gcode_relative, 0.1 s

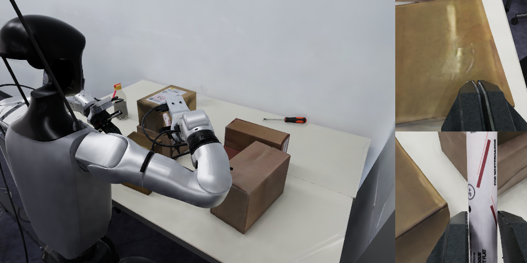R 273 -76 180, 44 71 -55, 84 -53 -1, 15. L 199 58 155, -5 -89 -46, -100 8 -5, 0. Camera -273 -499 595, 73 46 -51, 53 -85 1

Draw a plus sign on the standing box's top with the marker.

T1 G91 G1 X-1.0 Y6.0 Z8.9 A2.3 B-1.5 C1.3 S0.0
